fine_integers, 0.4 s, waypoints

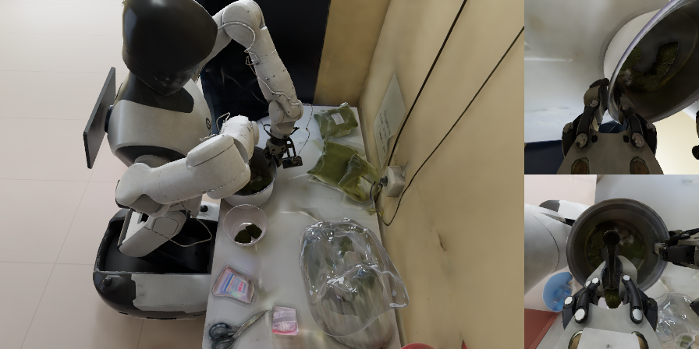R 218 46 180, -6 37 -93, 98 18 1, 14. L 328 88 109, -18 -19 -97, -87 -43 24, 7. Camera 311 -726 1147, -1 59 -81, 100 3 1
21831,4637,17961,-18086,-21748,-3609,1359,32754,8771,10927,24564,-15149,-782,728

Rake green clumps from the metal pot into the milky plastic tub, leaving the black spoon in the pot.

22001,192,21662,-17925,-20487,-4953,0,32766,8757,10933,24569,-15144,-778,0
